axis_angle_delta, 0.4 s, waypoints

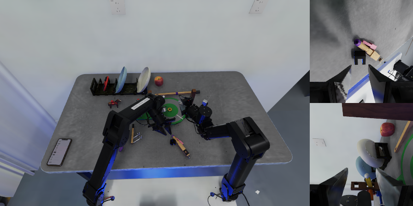R 457 -124 167, 87 49 -2, 0 -4 -100, 48. L 297 -46 63, -43 -49 -76, -15 -79 60, 28. Camera -106 49 832, 63 -3 -78, -4 -100 1

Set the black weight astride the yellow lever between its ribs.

right position: 0.0 0.0 0.0; rotation: -1.00 -0.02 0.08 0.1; gripper: 4.8
left position: -0.2 -0.1 -0.2; rotation: 0.44 0.90 -0.03 0.7; gripper: 3.6
